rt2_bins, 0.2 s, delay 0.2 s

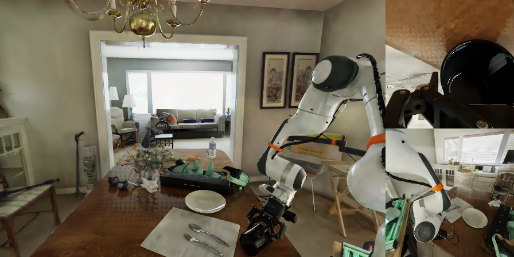R 346 -127 38, 23 70 -68, -95 31 0, 88. Camera 159 543 592, 60 -78 -18, -79 -61 1

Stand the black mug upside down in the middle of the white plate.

0 124 126 146 114 133 127 0
